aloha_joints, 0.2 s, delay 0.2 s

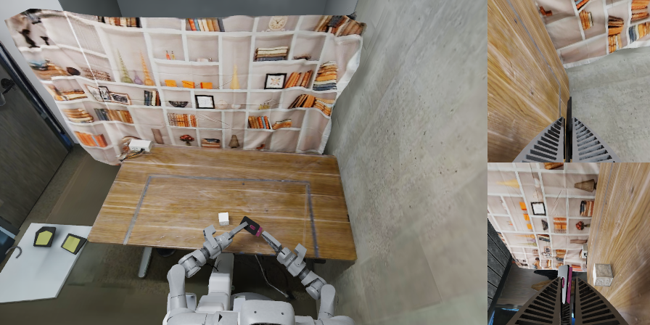R joints -69 4 21 -98 65 -65 34, 459 -49 126, 70 72 5, 5 2 -100, 17. L joints 67 3 -18 -111 -79 64 -5, 498 57 150, 67 -72 -17, -7 -29 96, 8. Camera -69 68 1366, 63 0 -78, 3 -100 2
[1.171, 0.058, -0.319, -1.942, -1.379, 1.109, -0.085, 0.07, -1.211, 0.072, 0.359, -1.717, 1.128, -1.126, 0.585, 0.14]

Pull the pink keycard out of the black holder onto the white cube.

[1.156, 0.075, -0.319, -1.840, -1.605, 1.115, 0.036, 0.00, -1.251, 0.143, 0.358, -1.727, 1.373, -1.139, 0.359, 0.17]
